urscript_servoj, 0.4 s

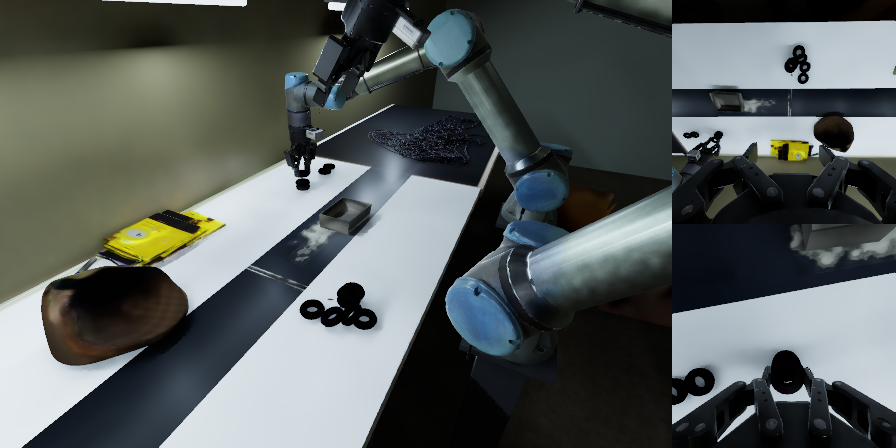R joints 90 -50 74 -115 -91 11, 732 -131 64, 0 0 -100, 18 98 0, 49. L joints 72 -127 113 -103 -83 -16, 367 313 420, 47 -2 -88, 1 100 -2, 87. Camera 67 858 536, 41 -76 -50, -88 -47 0
servoj([1.5736, -0.8654, 1.2922, -2.0056, -1.5816, 0.1880]) # right
rq_move(113) # right
servoj([1.2491, -2.2238, 1.9640, -1.7915, -1.4460, -0.2720]) # left
rq_move(1) # left

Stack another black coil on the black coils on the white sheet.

servoj([1.5733, -0.8504, 1.3131, -2.0422, -1.5816, 0.1872]) # right
rq_move(70) # right
